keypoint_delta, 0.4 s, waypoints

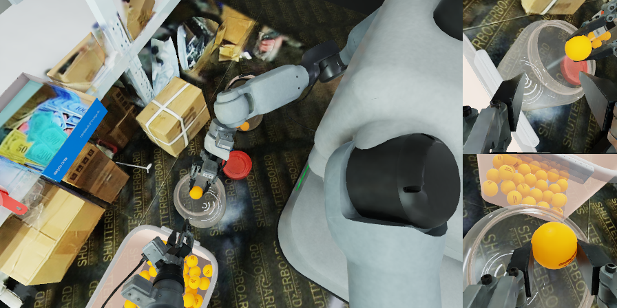R -112 771 211, -39 68 -62, -91 -37 17, 37. L -141 720 99, -4 64 77, 73 -51 46, 50. Camera 1009, 0 91 41, 100 0 0

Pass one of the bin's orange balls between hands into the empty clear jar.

R493513494535516504485514520 L474524415481572443479530433
